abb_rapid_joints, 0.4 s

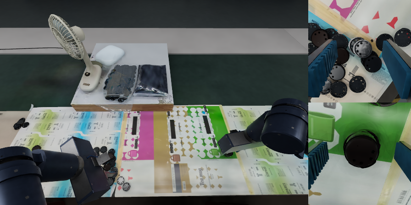R joints 149 -96 34 60 44 -102 -139, 459 -219 38, 0 0 -100, 17 -98 0, 60. L joints -108 -89 130 -122 -19 117 4, 390 248 87, 17 -25 -96, -82 -57 0, 42. Camera 291 95 610, 59 -1 -81, -1 -100 1
T_ROB_R: MoveAbsJ [149.2,-95.6,34.1,60.1,44.4,-101.6,-138.9], vmax, fine, tool0;
T_ROB_R: g_MoveTo 59.7;
T_ROB_L: MoveAbsJ [-107.5,-89.1,130.0,-122.4,-18.6,117.1,3.8], vmax, fine, tool0;
T_ROB_L: g_MoveTo 41.9;

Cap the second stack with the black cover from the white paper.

T_ROB_R: MoveAbsJ [150.0,-95.4,34.8,61.7,44.6,-103.5,-138.1], vmax, fine, tool0;
T_ROB_R: g_MoveTo 60.0;
T_ROB_L: g_MoveTo 41.2;
